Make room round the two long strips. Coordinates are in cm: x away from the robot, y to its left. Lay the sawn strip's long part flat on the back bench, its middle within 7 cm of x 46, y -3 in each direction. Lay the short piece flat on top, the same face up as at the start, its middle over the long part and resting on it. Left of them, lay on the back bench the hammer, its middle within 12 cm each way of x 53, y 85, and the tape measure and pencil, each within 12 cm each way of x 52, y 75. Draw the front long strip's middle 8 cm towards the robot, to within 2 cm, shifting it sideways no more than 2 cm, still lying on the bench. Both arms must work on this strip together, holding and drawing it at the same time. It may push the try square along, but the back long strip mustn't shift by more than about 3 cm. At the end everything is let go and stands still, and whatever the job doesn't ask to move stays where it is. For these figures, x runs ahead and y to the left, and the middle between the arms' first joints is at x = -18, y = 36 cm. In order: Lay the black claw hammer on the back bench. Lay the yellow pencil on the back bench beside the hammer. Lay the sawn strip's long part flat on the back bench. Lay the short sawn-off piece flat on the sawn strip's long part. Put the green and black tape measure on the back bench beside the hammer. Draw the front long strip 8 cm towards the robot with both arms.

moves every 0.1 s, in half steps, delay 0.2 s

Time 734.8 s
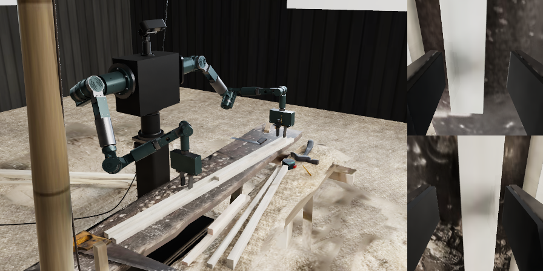C519 R481703662502600499578497437039e408663629 L620704831502600498423503563039e541643867

hold
hold
hold
hold
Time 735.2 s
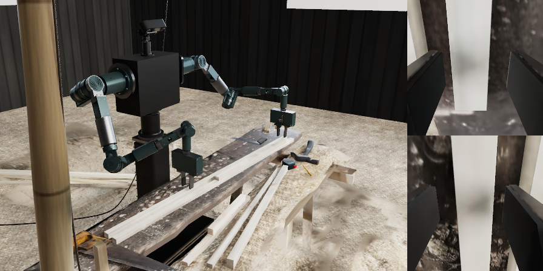C519 R482703661501600499577499437039e410662628 L620703831501600499422501563039e543643866

R500504500 L501504498
R500508500 L503508497
R500506500 L503508497
R500506500 L501508498
R500508500 L500508500
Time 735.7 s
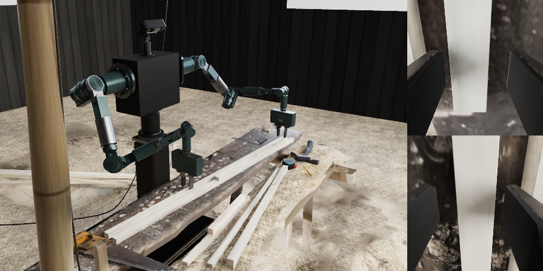C519 R482704661500600500577500437039e410662629 L620704831500600499422500563039e543643866

R498508499 L500508500
R500506500 L500506500
R500506500 L500506500
R500506500 L500506500
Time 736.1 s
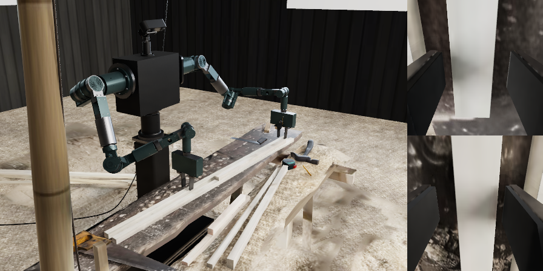C519 R482705661500600500577500437039e409662629 L621705831500600499422501563039e543643865

R500504500 L500504500
R500504500 L500504500
R500506500 L500506500
R500506500 L500506500
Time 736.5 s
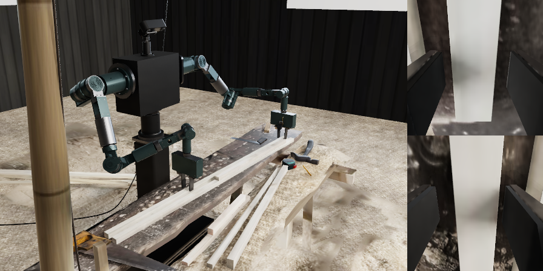C519 R482706661500600500577500437039e409662629 L621706831500600499422501563039e543643865

R498504499 L500504500
R498504499 L498504499
R500506500 L500506500
R500504500 L499506502
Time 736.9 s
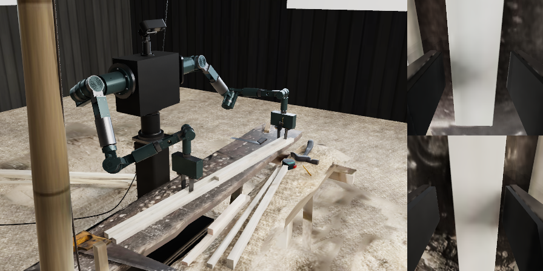C519 R482707661500600500577500437039e408662629 L621707831500600499422501563039e543643865

R500504500 L499504502
R500504500 L500504500
hold
hold
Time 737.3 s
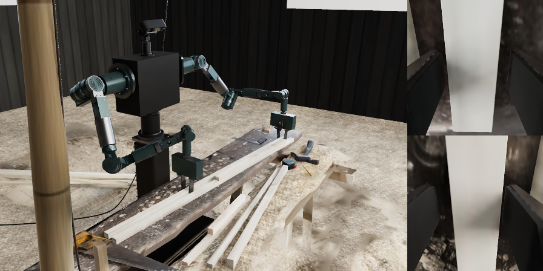C519 R482708661500600500577500437039e408663629 L621708831500600499422501563039e542644865

hold
hold
R500500500500500500461 L500500500500500500461
R500500500500500500461 L500500500500500500461
R500500500500500500475 L500500500500500500475
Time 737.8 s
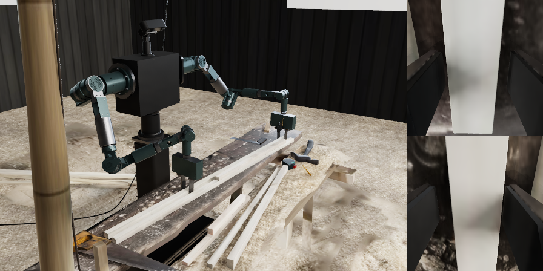C519 R482708661500600500577500437026e408663629 L621709831500600499422501563026e542644865

R500500500500500500475 L500500500500500500475
R500500500500500500475 L500500500500500500475
R491500508 L489500507
R481500513 L481500513
R478500513 L479500516
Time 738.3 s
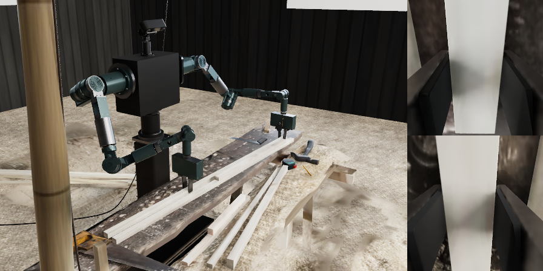C519 R482708661501600499578499437026e407663629 L620708831501600499422501563026e542644866

R481500513 L480500514
R485500511 L481502513
R485502511 L484502510
R488502508 L488502508
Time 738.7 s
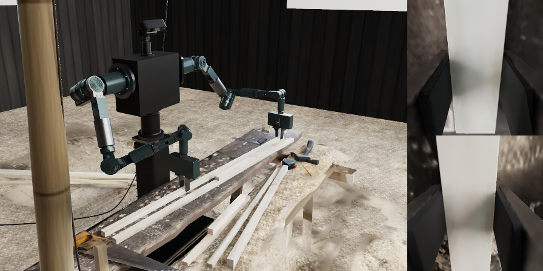C519 R478708664501600500578499437026e405664629 L617708834501600499422501563026e539645868

R489500507 L489500507
R488500508 L489500507
R489500507 L489500507
R490500505e496496489 L489500507
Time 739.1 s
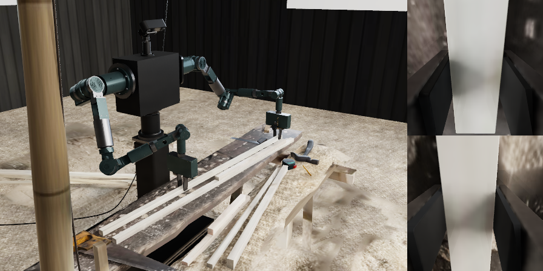C519 R476708665501600500578499437026e404665630 L614708836501600499422501563026e536646870

R490500505e498494487 L489502507
R493500505 L492500506
R493502505 L493500505
R493500505 L495500503
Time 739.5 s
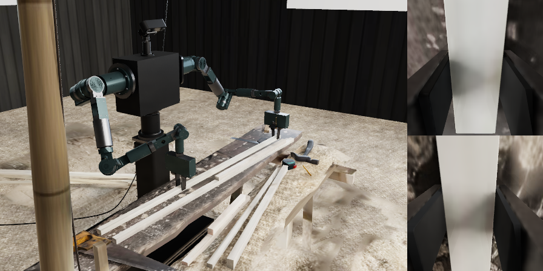C519 R474708667501600500578499437026e403664628 L612708837501600500422501563026e534646872

R493500505 L495500503
R495500503 L495500503
R495500503 L495500503
R495500503e500494487 L495500503
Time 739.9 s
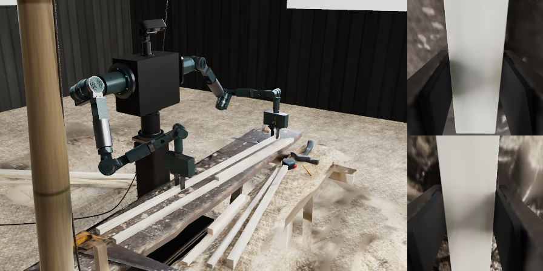C519 R473708667501600500578499437026e402664628 L611708838501600499422501563026e533647873

R495502503e502492486 L496500502
L496502502
R496500502 L496500502
R495500503 L495500503
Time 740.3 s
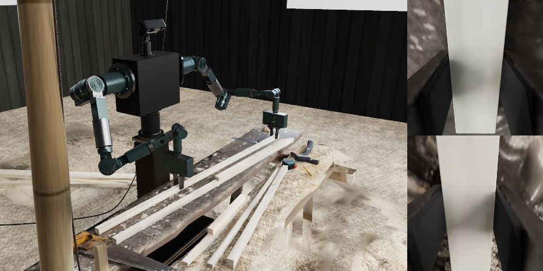C519 R472708668501600500578499437026e402664627 L610708839501600500422501563026e532647873

R496500502 L495500503
R496500502 L497500503
R496500505 L497500503
R496502505e502494488 L496500502
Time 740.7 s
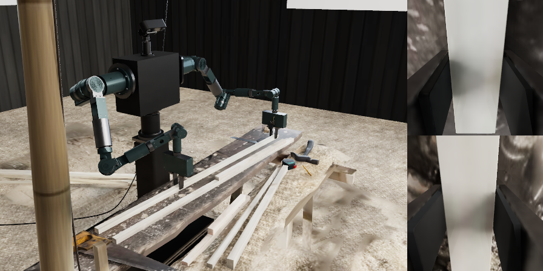C519 R471708668501600500578499437026e402664627 L609708839501600500422501563026e531647874

R496500502e502492486 L496500502
hold
hold
hold
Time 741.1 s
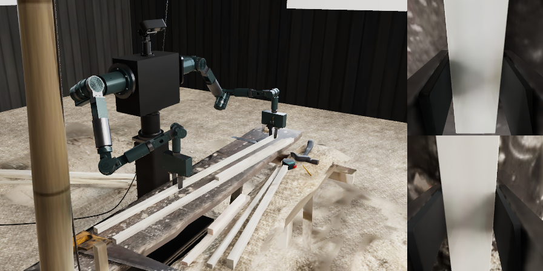C519 R470708669501600500578499437026e402663625 L608708840501600500422501563026e531647874

hold
R500500500500500500521 L500500500500500500521
R500500500500500500521 L500500500500500500521
R499502502500500500514 L500500500500500500514
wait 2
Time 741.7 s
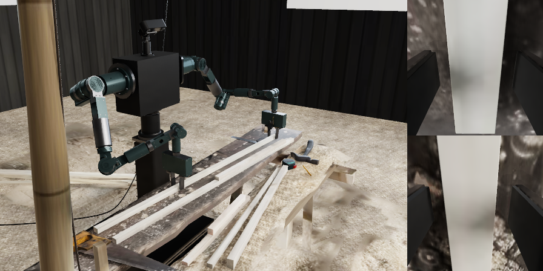C519 R470709669501600500578499437046e402663625 L608709840501600500422501563046e531647874

hold
R500468500 L500470500
R501438498 L500440500
R506430500 L503432500
R504432501 L503430500
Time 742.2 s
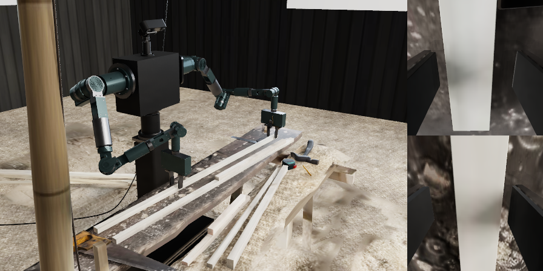C519 R468705669499600499578500437046e403662625 L607705839500600500423500563046e531646875

R503462500 L503460500
R504492501e508492491 L503492500
R500500500e504494493
R500498497
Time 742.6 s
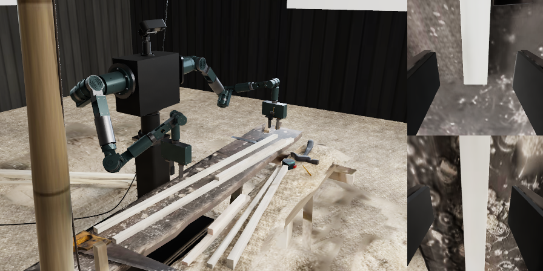C519 R469694669500600500578500437046e409660625 L608693840501600500423501563046e534643876

hold
hold
hold
hold
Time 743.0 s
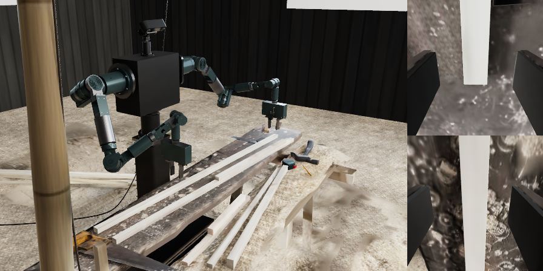C519 R469694669500600500578500437046e409659624 L608693840501600500423501563046e534643876

hold
hold
hold
hold
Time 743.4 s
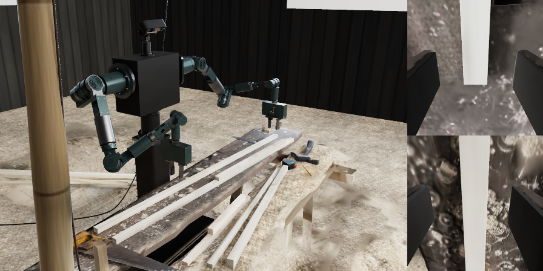C519 R469694669500600500578500437046e409659624 L608693840501600500423501563046e534643876

hold
hold
hold
hold
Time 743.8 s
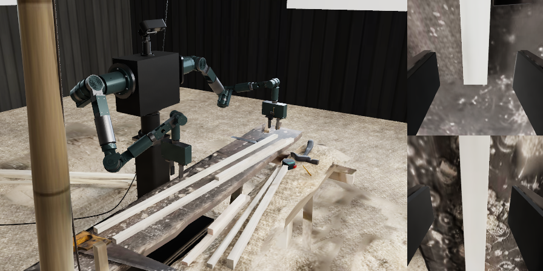C519 R469694669500600500578500437046e409659624 L608693840501600500423501563046e534643876

done
